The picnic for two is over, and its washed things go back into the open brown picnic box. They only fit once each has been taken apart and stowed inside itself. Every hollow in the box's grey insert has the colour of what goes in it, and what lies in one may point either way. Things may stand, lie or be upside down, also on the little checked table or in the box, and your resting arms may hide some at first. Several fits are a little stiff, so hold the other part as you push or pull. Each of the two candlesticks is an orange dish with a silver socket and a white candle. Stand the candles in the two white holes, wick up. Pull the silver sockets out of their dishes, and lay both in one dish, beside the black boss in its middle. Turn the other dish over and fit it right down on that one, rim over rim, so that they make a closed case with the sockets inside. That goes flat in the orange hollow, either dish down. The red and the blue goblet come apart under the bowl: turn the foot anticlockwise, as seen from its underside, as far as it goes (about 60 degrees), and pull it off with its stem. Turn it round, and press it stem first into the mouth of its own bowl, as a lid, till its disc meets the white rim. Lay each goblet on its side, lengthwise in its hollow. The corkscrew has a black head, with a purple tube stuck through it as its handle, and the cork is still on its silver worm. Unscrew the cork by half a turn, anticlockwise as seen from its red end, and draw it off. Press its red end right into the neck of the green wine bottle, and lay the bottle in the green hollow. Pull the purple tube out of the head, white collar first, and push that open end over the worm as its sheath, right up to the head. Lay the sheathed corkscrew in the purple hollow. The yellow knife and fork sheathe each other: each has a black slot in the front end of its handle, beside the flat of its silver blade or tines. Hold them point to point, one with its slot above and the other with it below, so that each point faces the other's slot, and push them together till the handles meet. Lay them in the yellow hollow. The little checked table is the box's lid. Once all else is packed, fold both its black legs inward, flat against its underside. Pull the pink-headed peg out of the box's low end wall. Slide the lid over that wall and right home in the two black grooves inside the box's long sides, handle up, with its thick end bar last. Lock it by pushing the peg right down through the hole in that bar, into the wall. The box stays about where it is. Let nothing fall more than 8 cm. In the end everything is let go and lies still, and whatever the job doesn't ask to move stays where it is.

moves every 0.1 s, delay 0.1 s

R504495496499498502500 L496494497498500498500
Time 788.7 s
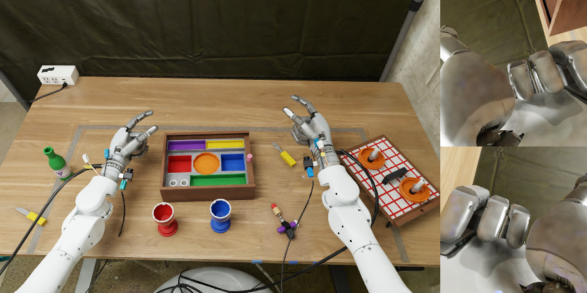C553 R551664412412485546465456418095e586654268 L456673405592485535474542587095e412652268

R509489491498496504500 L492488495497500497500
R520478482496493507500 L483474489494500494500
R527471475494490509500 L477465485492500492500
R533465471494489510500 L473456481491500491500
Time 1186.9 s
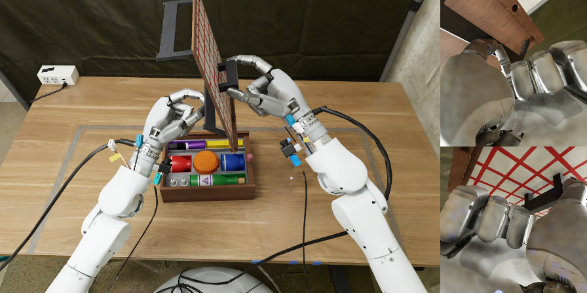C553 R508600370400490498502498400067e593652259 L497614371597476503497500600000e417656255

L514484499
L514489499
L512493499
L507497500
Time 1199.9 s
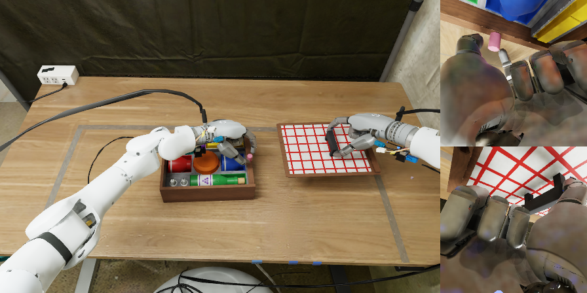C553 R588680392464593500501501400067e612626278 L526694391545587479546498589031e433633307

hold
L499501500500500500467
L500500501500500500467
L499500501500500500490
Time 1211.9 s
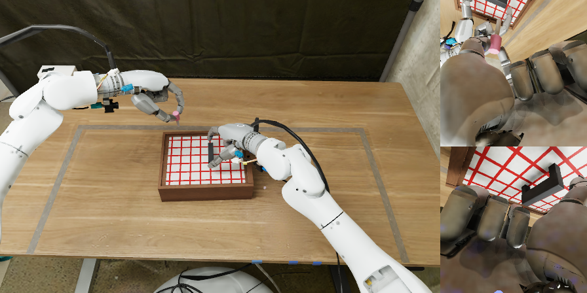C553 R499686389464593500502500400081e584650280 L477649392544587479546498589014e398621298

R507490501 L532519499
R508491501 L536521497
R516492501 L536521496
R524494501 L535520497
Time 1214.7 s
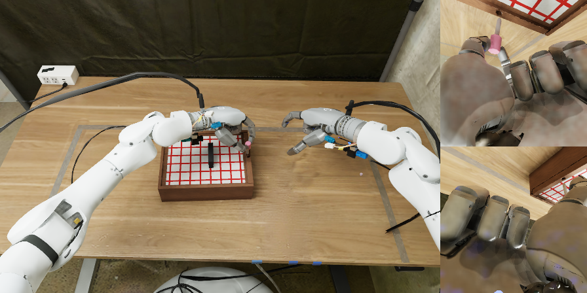C553 R554672390463593500501501400081e610633271 L524680392545587479546498589013e426633306

L502501499
L502501499
hold
hold
hold
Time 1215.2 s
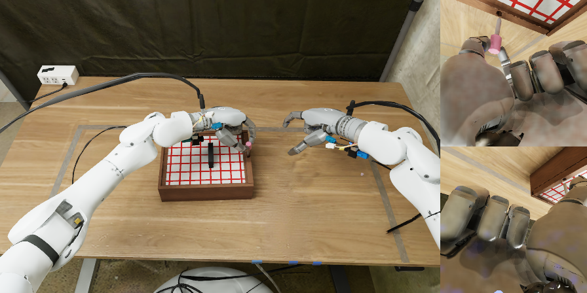C553 R554673390463593500501501400081e610633271 L525681392544587479546498589013e427633306

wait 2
L500503500499500503490
L501505500499500506490
L502503500499500504490
L503500500
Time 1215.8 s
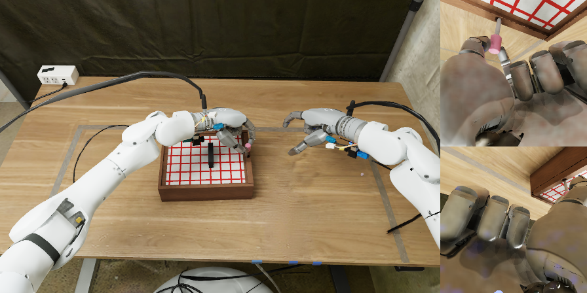C553 R554673390463593500501501400081e610633271 L524682392541589478546501589013e427632306

L500502500
L499503500
L500503500
L500504500
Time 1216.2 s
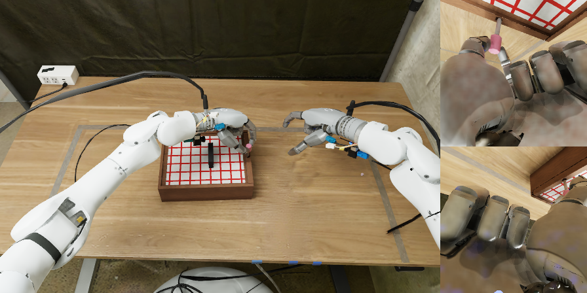C553 R554673390463593500501501400081e610633271 L525683392540589477546502589013e428632307

L500506500
L500507500
L499506501
L499505501
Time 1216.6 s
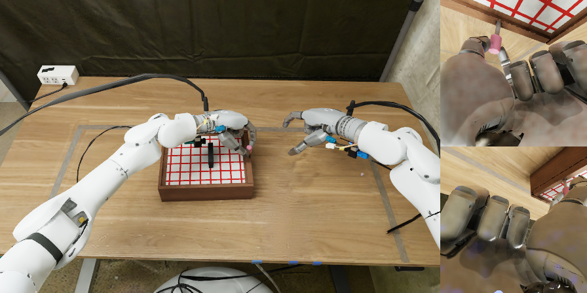C553 R554673390463593500501501400081e610633271 L525685392540589477546502589013e429632307

L499506501
L499505501
L499506500
L499506501
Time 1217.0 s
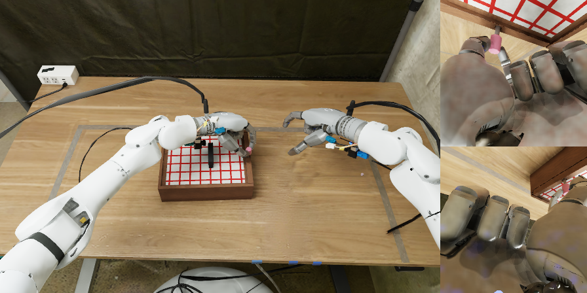C553 R554673390463593500501501400081e610633271 L525687392540589477546502589013e429632307

L499505501
L499505501
L499506501
L499505500
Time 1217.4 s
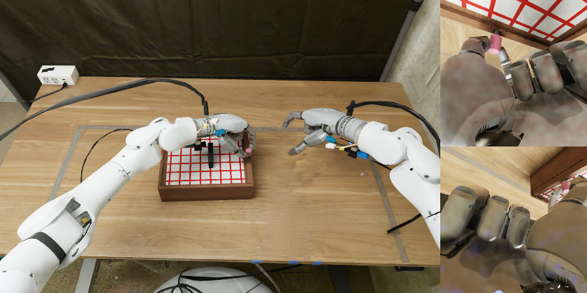C553 R554673390463593500501501400081e610633271 L525689392540589477546502589013e430632307

L499506500
L499507500
L499506500
L499503500
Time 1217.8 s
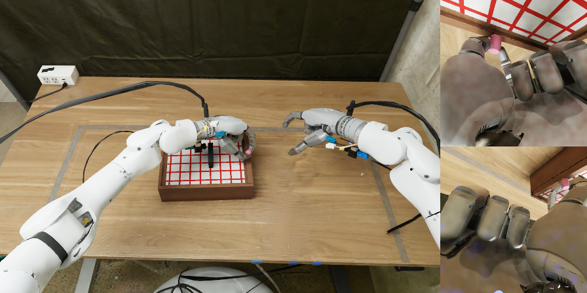C553 R554673390463593500501501400081e610633271 L525691392541589477546501589013e431633307

L499503500
L499503500
L499503500
L499503500
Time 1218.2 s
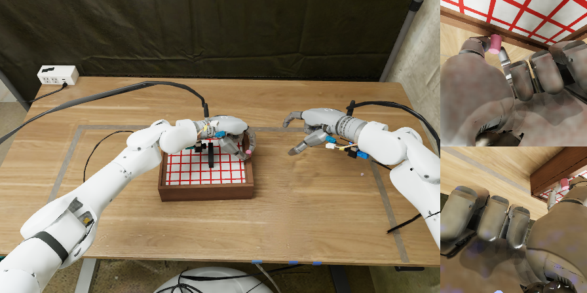C553 R554673390463593500501501400081e610633271 L525691392541589478546501589013e431632307

L499502500
L499502499
L498502499
L498502499500500501520
L498502499500500501520
L499502500500500500514
hold
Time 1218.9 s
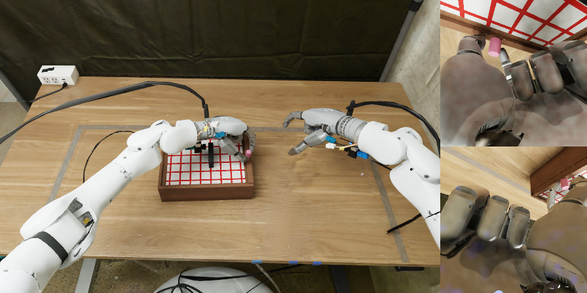C553 R554673390463593500501501400081e610633271 L525692392540589477546502589026e431632307

hold
L502497500
L502497500
L501494501
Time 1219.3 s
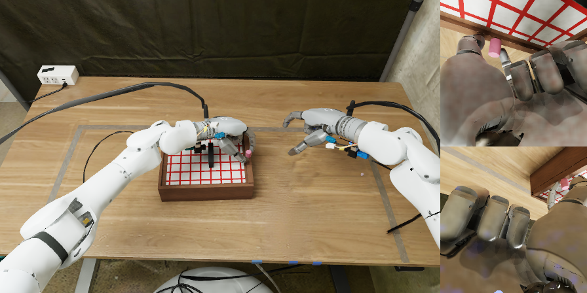C553 R554673390463593500501501400081e610633271 L525692392540589477546502589027e431633307

L500491501
L499484500
L498480500
L495480499500500500512
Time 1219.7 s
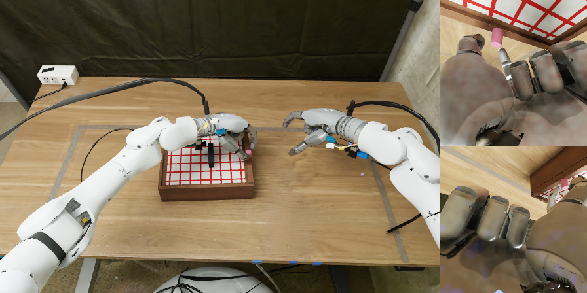C553 R554673390463593500501501400081e610633271 L525687392540589477546502589027e429632307

L492482499500500500512
L481481496500500501520
L472479493500500501515
L464475492501499500513
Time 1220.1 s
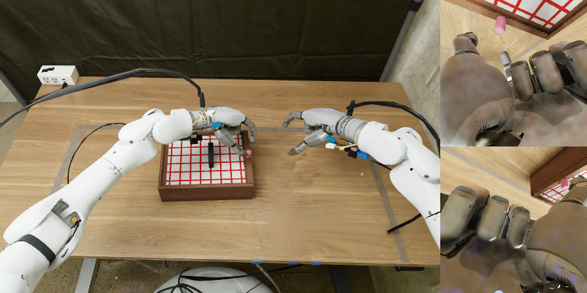C553 R554673390463593500501501400081e610633271 L521679390540589477547502588048e424632305

L461474491500499500507
L469481492
L478487495
L489495497
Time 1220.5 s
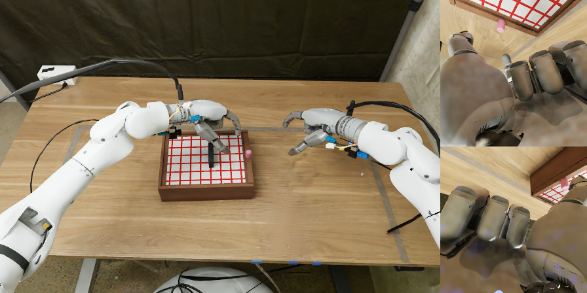C553 R554673390463593500501501400081e610633271 L509670387540589477546502589057e413631301

L495499499
L498501499
L499501499
L498501500
L498501500
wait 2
